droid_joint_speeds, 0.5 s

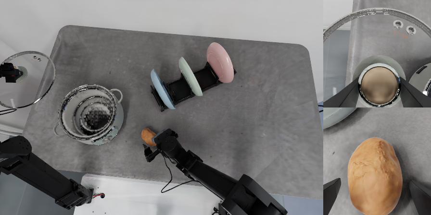R joints 53 105 40 25 -6 19, 247 52 25, 36 67 -65, 66 -68 -33, 83. L joints 38 124 149 -90 17 31, 401 542 272, 46 2 -89, 4 -100 0, 46. Camera 157 -5 812, 30 4 -95, 10 -99 -1

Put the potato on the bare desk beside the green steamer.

[-0.01, -0.07, -0.04, -0.04, -0.01, -0.01, 0.03, -0.02, -0.14, -0.24, 0.11, -0.01, -0.02, 0.99]
